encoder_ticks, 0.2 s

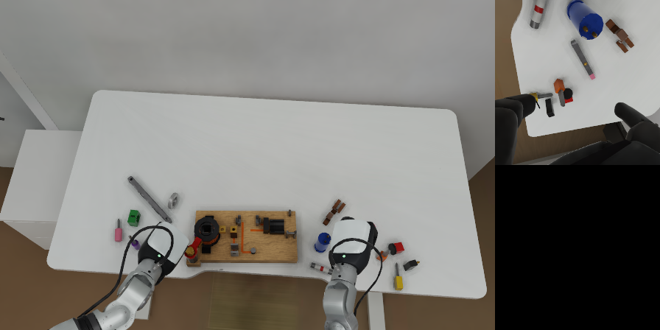R joints 15 -36 6 -38 -91 20 50, 308 -288 166, 29 -42 -86, 96 10 27, 85, tips -8 59 198, -16 164 200, -17 98 120, -37 101 116, -58 103 121. L joints -61 100 -83 -52 26 28 -28, 278 163 143, 19 19 -96, 82 -57 5, 31, tips -6 80 198, -5 126 203, 5 92 124, 26 97 121, 46 101 126. Camera -3 -30 1193, 45 0 -89, 0 -100 0
2220,1634,2117,1613,1009,2273,2620,85,-8,59,198,-16,164,200,-17,98,120,-37,101,116,-58,103,121,1358,3186,1105,1457,2343,2368,1728,31,-6,80,198,-5,126,203,5,92,124,26,97,121,46,101,126

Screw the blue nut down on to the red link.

2220,1634,2117,1613,1009,2273,2620,90,-8,59,198,-15,163,200,-17,98,120,-37,101,116,-58,103,121,1316,3118,1133,1505,2313,2306,1687,0,-6,80,198,-5,126,203,5,92,124,26,97,121,46,101,126
